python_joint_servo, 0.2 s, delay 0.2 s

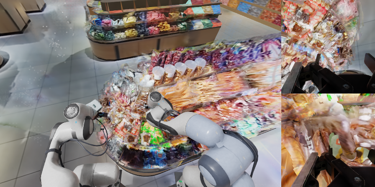R joints -8 -7 40 -132 -14 145 39, 500 -20 331, 38 -1 -92, -7 100 -4, 68. L joints 5 -62 8 -160 2 125 7, 344 367 443, 45 -1 -89, -3 100 -3, 88. Camera -94 57 1214, 65 2 -76, 4 -100 0
right.servo_j([-0.140, -0.128, 0.706, -2.308, -0.249, 2.531, 0.677])
right.gripper.move(0.068)
left.servo_j([0.084, -1.087, 0.131, -2.793, 0.033, 2.184, 0.128])
left.gripper.move(0.088)

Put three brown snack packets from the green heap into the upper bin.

right.servo_j([-0.146, -0.114, 0.708, -2.305, -0.268, 2.539, 0.692])
